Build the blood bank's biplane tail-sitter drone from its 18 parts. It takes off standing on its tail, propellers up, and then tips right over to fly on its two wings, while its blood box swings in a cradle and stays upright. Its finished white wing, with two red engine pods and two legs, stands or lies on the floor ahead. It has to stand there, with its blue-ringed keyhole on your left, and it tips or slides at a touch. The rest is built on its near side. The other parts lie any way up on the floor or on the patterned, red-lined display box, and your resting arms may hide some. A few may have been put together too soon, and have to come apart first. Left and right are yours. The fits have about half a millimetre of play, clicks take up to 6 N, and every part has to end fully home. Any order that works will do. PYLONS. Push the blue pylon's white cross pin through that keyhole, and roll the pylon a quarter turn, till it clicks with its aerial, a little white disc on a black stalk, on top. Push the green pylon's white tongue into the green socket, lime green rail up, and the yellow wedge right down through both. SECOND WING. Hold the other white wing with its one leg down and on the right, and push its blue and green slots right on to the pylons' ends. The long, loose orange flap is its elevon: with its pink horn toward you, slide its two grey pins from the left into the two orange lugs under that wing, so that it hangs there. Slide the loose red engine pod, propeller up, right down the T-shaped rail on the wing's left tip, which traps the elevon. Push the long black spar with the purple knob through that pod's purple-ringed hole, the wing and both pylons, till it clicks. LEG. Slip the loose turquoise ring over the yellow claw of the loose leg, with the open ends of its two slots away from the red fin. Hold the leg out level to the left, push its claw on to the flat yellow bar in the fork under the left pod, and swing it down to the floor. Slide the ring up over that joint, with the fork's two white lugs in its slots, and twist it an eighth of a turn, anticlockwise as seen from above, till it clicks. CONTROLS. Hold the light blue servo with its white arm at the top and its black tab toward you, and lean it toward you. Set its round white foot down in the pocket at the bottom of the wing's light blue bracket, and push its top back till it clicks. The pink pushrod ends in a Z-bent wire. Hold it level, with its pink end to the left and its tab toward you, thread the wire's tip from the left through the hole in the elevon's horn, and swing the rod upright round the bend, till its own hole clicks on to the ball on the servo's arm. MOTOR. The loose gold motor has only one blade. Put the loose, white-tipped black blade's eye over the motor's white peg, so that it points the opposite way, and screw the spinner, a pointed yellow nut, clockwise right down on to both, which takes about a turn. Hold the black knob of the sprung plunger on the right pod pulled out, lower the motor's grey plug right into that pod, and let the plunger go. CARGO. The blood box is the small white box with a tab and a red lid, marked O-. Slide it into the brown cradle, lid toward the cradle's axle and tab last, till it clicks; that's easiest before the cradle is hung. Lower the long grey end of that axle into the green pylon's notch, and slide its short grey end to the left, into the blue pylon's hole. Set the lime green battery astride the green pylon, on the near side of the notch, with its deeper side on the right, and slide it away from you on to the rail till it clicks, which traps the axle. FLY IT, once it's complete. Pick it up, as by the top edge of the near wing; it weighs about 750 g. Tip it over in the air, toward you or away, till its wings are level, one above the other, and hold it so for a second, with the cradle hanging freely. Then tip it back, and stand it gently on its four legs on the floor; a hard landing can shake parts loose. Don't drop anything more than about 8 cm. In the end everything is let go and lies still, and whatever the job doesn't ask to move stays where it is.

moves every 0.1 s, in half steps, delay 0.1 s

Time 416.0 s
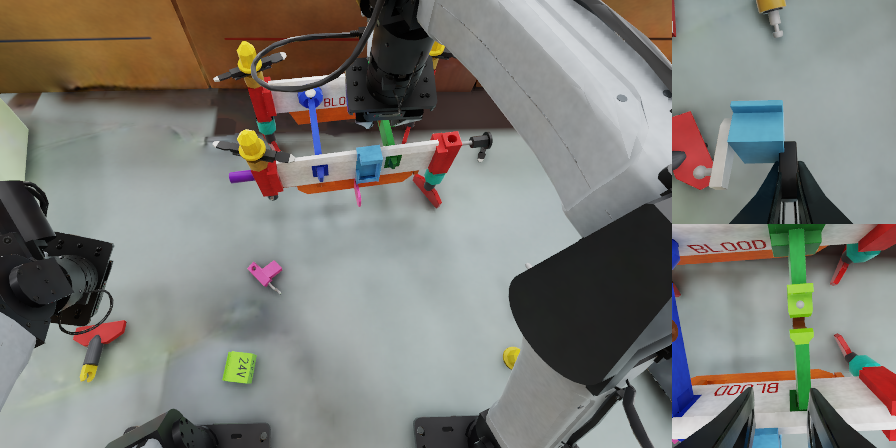C564 R514593335499596529600499505034 L411617286458584535523473593010

L487458532512512535491
L488460528513510531491
L487462525512508528491
L487464522512506525491
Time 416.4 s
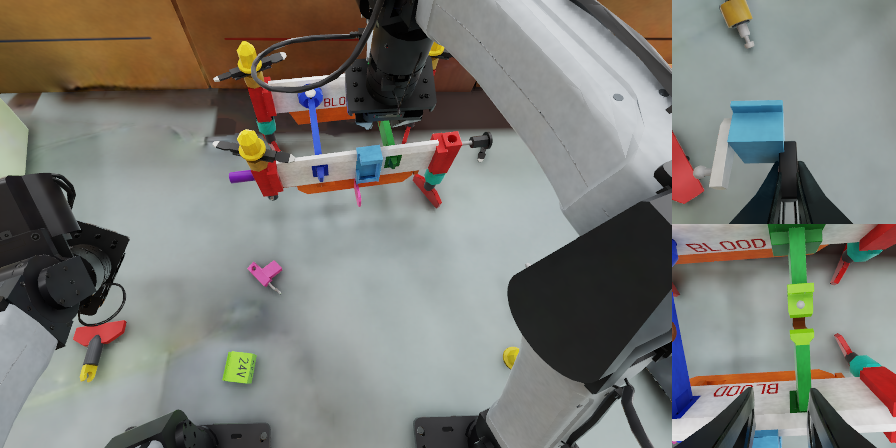C564 R514594335499596529600499505034 L413616290454579540533474591010

L488464524510506524491
L490464522510506524491
L488466521511506522491
L484468516511502520491
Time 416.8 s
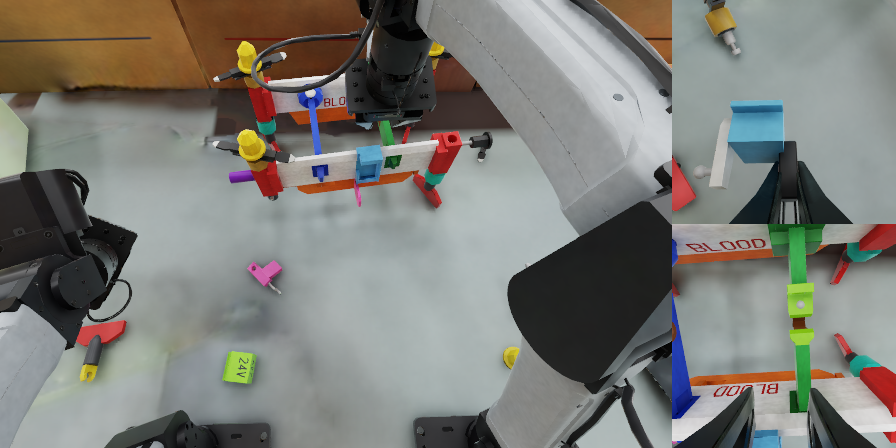C564 R514594335499596529600499505034 L414615292452577542539475589010

L482472512510500517491
L481472509511498515491
L481472509511498515491
L483472507510498514491
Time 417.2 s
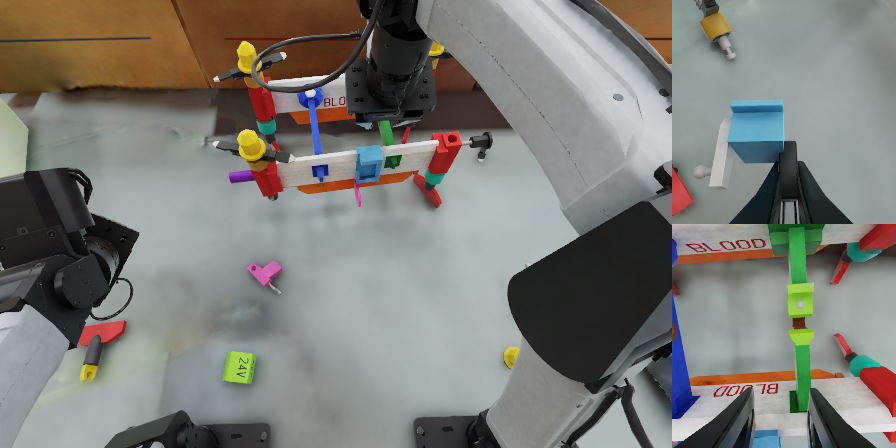C564 R514594335499596529600499505034 L414614293451576543541476588010

L483472507510498514491
L485474507511498512491
L489482505508498510491
L493492503504500505491
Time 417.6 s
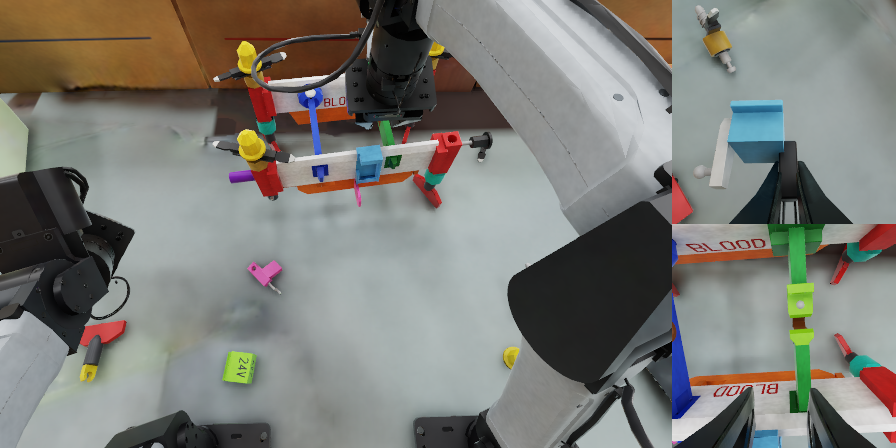C564 R514594335499596529600499505034 L413612293448572546541475587010

L498498503
hold
hold
hold
